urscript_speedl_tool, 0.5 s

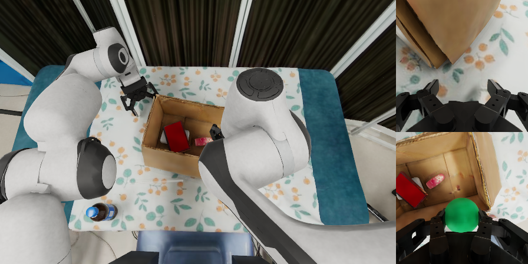R 94 599 181, 1 100 0, 91 -1 -43, 48. L -224 805 413, 27 85 -45, -85 0 -52, 85. Camera 839, -1 93 36, 100 1 0

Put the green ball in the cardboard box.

speedl(in_tool([0.012, -0.031, 0.001, 0.02, 0.00, -0.30]), a=5) # right
rq_move(232) # right
speedl(in_tool([0.000, 0.000, 0.000, 0.00, 0.00, 0.00]), a=5) # left
rq_move(0) # left
